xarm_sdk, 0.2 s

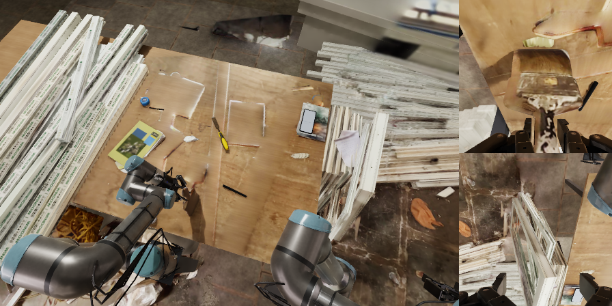R 197 -595 522, 48 1 -88, -1 100 0, 88. L 310 320 209, -6 -65 -76, 100 -9 1, 35. Camera 60 33 1358, 41 11 -90, 27 -96 0
right.set_servo_cartesian([197.2, -594.6, 521.6, 179.8, 28.8, -179.3])
right.set_gripper_position(850)
left.set_servo_cartesian([310.0, 320.1, 208.9, 179.5, 40.7, 84.3])
left.set_gripper_position(335)

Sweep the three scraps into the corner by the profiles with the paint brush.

left.set_servo_cartesian([313.2, 344.9, 208.9, 179.4, 40.6, 84.2])
left.set_gripper_position(0)
